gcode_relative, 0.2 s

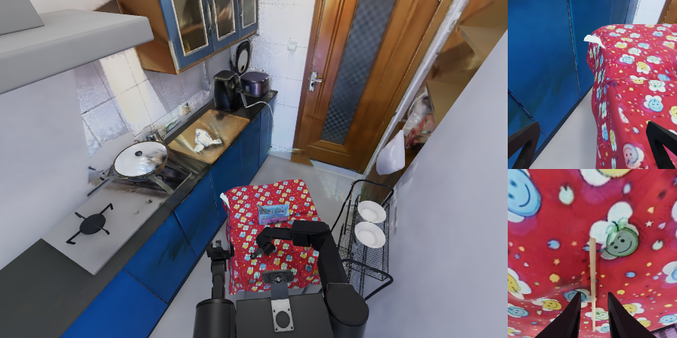R 419 -27 27, 15 -21 -97, 82 57 1, 24. L 438 241 97, 92 2 -39, 2 -100 0, 99. Camera -116 79 1253, 70 -4 -71, -7 -100 -1

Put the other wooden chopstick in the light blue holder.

T1 G91 G1 X-0.6 Y-0.4 Z-1.5 A-0.2 B0.1 C0.3 S26.2
